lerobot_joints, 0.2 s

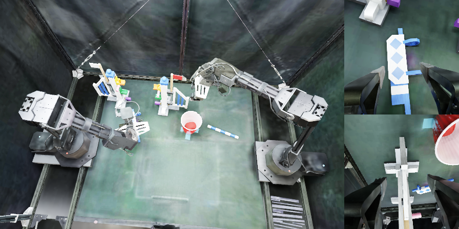R joints -35 14 -8 10 68 146, 255 -53 174, 1 25 -97, -100 6 0, 60. L joints -4 8 41 -134 -68 38, 130 224 66, 68 18 -71, 32 -94 6, 53. Camera -229 14 984, 42 2 -91, 8 -100 1
{"right_j1.pos": -35.4, "right_j2.pos": 14.0, "right_j3.pos": -7.6, "right_j4.pos": 10.0, "right_j5.pos": 68.1, "right_j6.pos": 145.5, "right_grip.pos": 99, "left_j1.pos": -4.4, "left_j2.pos": 7.8, "left_j3.pos": 40.6, "left_j4.pos": -133.9, "left_j5.pos": -67.8, "left_j6.pos": 37.8, "left_grip.pos": 88}

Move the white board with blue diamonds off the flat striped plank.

{"right_j1.pos": -35.4, "right_j2.pos": 14.0, "right_j3.pos": -7.6, "right_j4.pos": 10.0, "right_j5.pos": 68.1, "right_j6.pos": 145.5, "right_grip.pos": 100, "left_j1.pos": -4.0, "left_j2.pos": 9.3, "left_j3.pos": 41.4, "left_j4.pos": -133.7, "left_j5.pos": -67.2, "left_j6.pos": 37.8, "left_grip.pos": 89}
